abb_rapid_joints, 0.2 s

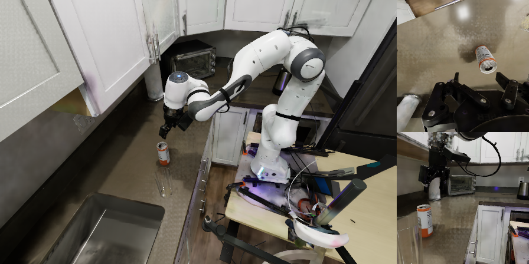R joints 20 -12 3 -136 -14 136 39, 494 178 384, 27 -7 -96, 10 99 -5, 88. Camera 97 784 1030, 27 -69 -67, -93 -37 0
MoveAbsJ [20.4,-12.4,2.6,-136.0,-13.8,136.3,38.9], vmax, fine, tool0;
g_MoveTo 87.6;

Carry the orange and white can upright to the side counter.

MoveAbsJ [22.8,-8.0,4.0,-137.4,-19.3,145.2,49.5], vmax, fine, tool0;
